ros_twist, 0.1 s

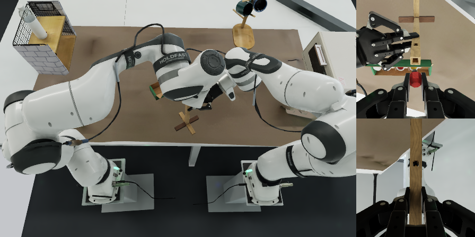R 246 -24 190, -44 80 -41, -87 -49 0, 18. L 246 -14 315, 30 15 -94, -50 87 -2, 20. Camera -203 21 1079, 40 0 -92, 1 -100 0

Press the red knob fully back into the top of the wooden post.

right_twist: {linear: {x: 0.000, y: 0.000, z: 0.000}, angular: {x: 0.00, y: 0.00, z: 0.00}}
right_gripper: {position: 0.000}
left_twist: {linear: {x: -0.002, y: 0.004, z: -0.033}, angular: {x: 0.00, y: 0.00, z: 0.00}}
left_gripper: {position: 0.000}
